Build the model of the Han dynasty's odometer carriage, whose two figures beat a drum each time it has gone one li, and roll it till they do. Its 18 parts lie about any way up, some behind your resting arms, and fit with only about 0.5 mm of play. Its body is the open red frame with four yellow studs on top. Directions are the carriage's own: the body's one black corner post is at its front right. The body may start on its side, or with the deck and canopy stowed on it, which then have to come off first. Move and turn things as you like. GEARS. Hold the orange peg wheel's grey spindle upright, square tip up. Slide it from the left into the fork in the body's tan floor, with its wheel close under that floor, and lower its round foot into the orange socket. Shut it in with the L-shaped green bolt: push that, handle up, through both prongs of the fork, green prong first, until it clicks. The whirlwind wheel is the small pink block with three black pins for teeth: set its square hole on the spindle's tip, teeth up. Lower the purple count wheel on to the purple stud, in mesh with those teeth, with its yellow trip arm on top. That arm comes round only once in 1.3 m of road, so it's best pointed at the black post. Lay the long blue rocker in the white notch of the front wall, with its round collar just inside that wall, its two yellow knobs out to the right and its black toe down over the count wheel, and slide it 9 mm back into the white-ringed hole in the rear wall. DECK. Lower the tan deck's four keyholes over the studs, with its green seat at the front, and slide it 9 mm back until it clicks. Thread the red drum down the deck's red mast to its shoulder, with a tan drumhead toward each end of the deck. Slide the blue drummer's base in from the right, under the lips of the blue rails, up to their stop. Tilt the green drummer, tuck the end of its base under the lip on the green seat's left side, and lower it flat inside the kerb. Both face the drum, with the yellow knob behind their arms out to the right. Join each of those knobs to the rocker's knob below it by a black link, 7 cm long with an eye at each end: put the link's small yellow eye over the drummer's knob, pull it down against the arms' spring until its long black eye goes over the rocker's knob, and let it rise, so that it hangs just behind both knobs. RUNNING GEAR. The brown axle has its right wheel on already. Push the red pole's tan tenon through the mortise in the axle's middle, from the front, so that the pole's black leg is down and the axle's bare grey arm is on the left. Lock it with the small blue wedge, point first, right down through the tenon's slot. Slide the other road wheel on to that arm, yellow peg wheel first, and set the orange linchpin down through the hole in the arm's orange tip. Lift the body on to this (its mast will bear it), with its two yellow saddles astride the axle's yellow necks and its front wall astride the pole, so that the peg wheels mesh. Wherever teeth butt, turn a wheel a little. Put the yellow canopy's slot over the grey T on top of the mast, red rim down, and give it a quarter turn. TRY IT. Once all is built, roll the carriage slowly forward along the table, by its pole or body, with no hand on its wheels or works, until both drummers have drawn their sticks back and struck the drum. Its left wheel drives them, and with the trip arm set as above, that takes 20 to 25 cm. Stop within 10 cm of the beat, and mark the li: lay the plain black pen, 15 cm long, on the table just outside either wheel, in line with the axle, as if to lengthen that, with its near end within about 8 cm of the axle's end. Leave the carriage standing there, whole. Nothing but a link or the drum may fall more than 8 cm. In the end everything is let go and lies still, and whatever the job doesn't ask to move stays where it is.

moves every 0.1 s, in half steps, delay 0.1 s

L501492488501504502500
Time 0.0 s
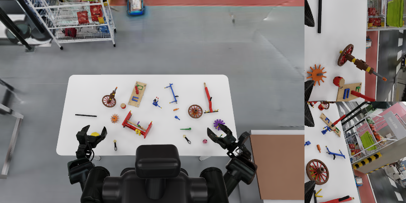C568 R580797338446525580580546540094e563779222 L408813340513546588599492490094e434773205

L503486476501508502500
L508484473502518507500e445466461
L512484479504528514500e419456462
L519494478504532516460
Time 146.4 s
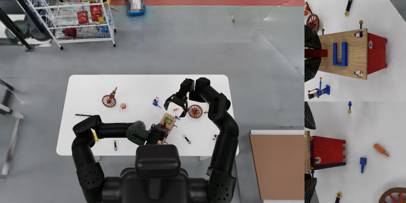C568 R524811351474586456586501450087e573717318 L513802332526586545413501550016e412747303

hold
R493514494
R489528487
R492540477
R495538476
R493532479
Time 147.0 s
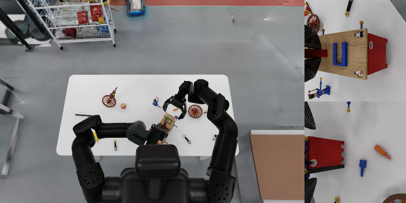C568 R522817349473586457586501450087e572719318 L513802332526586545413501550016e413747303

R495520488
R499518489
R498518491
R499518489
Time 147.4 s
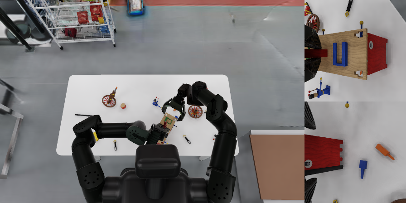C568 R521820347473586457586501450087e572720317 L513802332526586545413501550016e413747303

R499516489
R500514492
R498514491
R498516491
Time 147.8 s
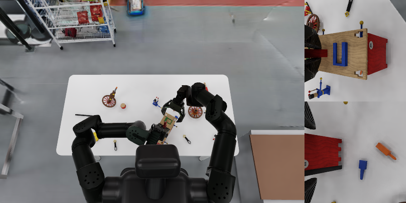C568 R520822346474586457586501450087e571721317 L513802332526586545413501550016e413747303

R500514492
R500508492499498498460
R501504496499498498460
R501504496501500498460e507508496
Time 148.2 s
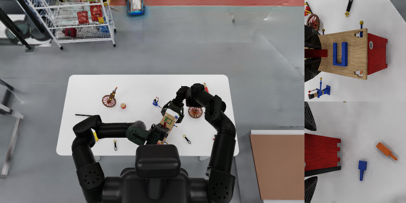C568 R520824345475586456587500450080e571722317 L513802332526586545413501550016e413747303

R501504498500500500460e509506496
R499502496498500499460
R501502498500500500460
hold
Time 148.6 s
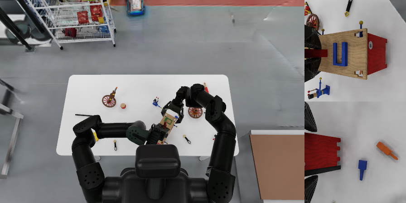C568 R520824345475586456587500450080e571722317 L513802332526586544413501550016e413747303

hold
hold
hold
hold
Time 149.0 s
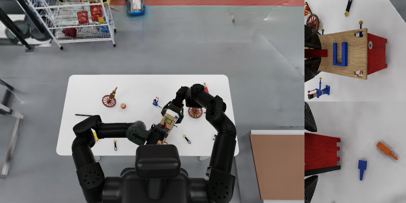C568 R520824345474586457587501450080e572722317 L513802332526586544413501550016e413747303

R501500498500500500514
R501500498500500500514
R500500500500500500512
R501500504500500500507
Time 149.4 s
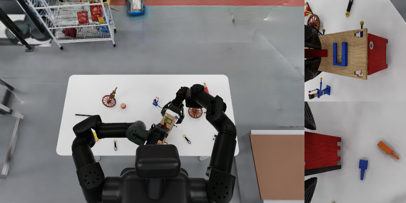C568 R520824344475586456587500450089e572722317 L513802332526586545413501550016e413747303

hold
hold
hold
hold
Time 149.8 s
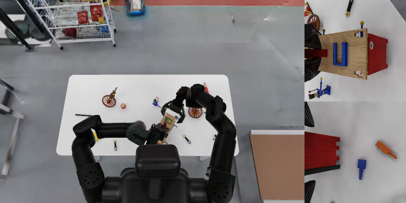C568 R520824345475586457587500450094e572722317 L513802332526586545413501550016e413747303

R501492502
R504484507
R507476512
R510472517
R511466520
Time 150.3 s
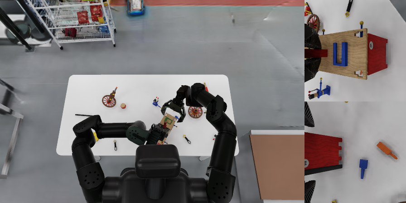C568 R521821346475586456587500451094e572721317 L513802332526586545413501550016e413747303

R512462522
R513458527
R515454529
R509472519
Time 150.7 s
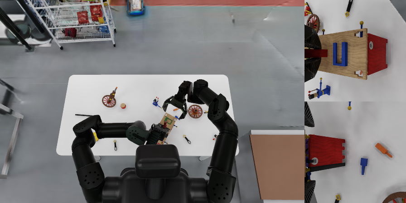C568 R523814349475586456587500451094e573719317 L513802332526586545413501550016e413747303

R505490510
hold
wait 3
R505490506
R507480510
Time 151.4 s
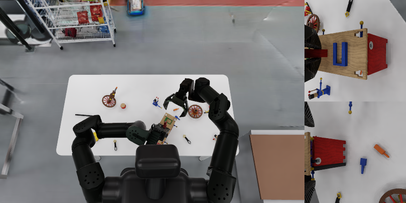C568 R524811351475586456587500450094e573718317 L513802332526586545413501550016e413747303

R502488509
R498502501
R495512494
R496514493
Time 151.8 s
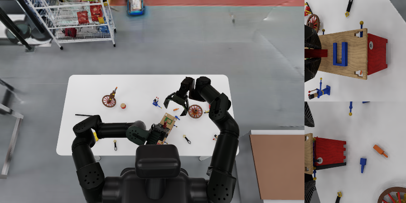C568 R524809352474586457587501450094e573717317 L513802332526586545413501550016e413747303

R500510494
R499506496
R501504498
R501504498
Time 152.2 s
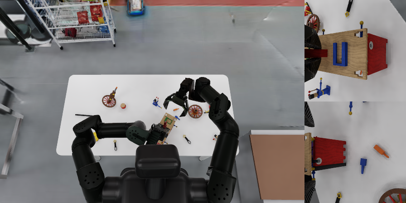C568 R524811351474586456587501450094e573718317 L513802332526586545413501550016e413747303

R501504498
R501504498
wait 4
R496514493498500499494
R492528485499500498494
R491538481501500498494
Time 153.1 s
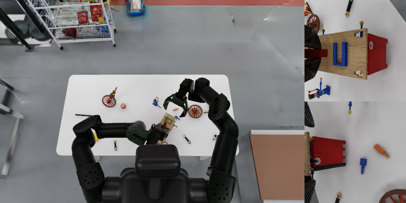C568 R523813350475586456587500450092e573718317 L513802332526586545413501550016e413747303

R491534481
R494528484
R496516491
R496512493
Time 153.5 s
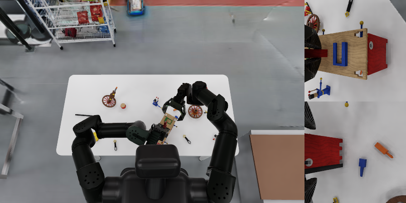C568 R522819347475587456587500450087e572720317 L513802332526586545413501550016e413747303

R496514493
R496514491
R498514493
R497510495
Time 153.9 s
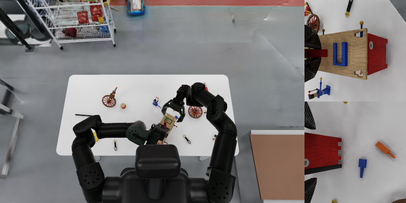C568 R521822346475587456587500450087e572721317 L513802332526586545413501550016e413747303

R497510495
R497510495
R497510495
R499504498498500499460e503512497
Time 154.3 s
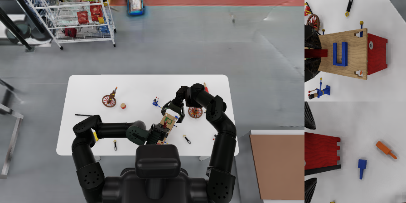C568 R520824345475586456587500450087e572722317 L513802332526586545413501550016e413747303

R500500500500500500460
R498498501499500502460
R499498502499500502460
R501498502500500500460
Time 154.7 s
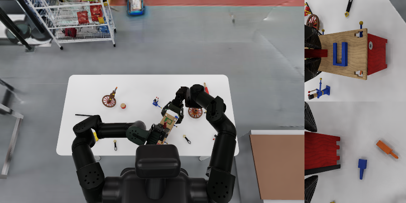C568 R520824344476586456587499451080e572724317 L513802332526586545413501550016e413747303

R501498502500500500460
hold
hold
hold
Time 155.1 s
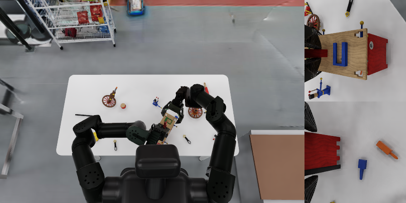C568 R520824345476586456587499451080e572724317 L513802332526585545413501550016e413747303

hold
R500500500500500500514
R500500500500500500514
R500500500500500500512
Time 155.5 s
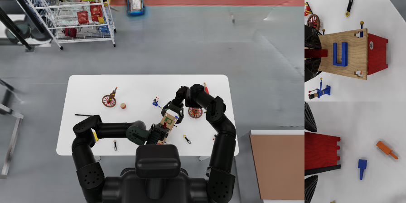C568 R520824345475586456587499451083e572724317 L513802332526586545413501550016e413747303

R500500500500500500507
hold
hold
hold
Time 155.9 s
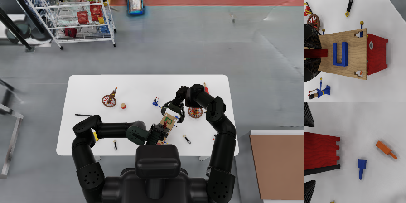C568 R520824345475586456587499450094e572724317 L513802332526586545413501550016e413747303

hold
R501492502
R504484507
R505476512
R504472516
R507466519
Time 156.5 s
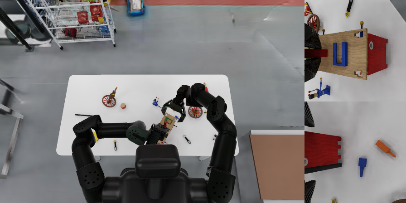C568 R522821346476586455587499451094e572723317 L513802332526586545413501550016e413747303

R508462521
R509458526
R509454527
R505470518
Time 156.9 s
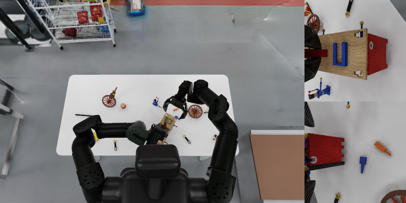C568 R524814349476586455587499451094e573720317 L513802332526586545413501550016e413747303

R502488509
hold
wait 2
R501488504
R504480509
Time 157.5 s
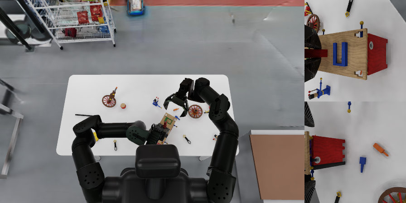C568 R524811351476586456587499451094e573719317 L513802332526586545413501550016e413747303

R500488506
R498504501
R495512496
R495514494
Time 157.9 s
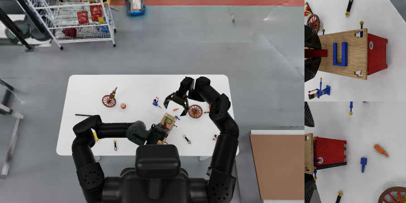C568 R524809352475586456587500451094e573718317 L513802332526586545413501550016e413747303

R497510495
R499506496
R501506496
R501504498
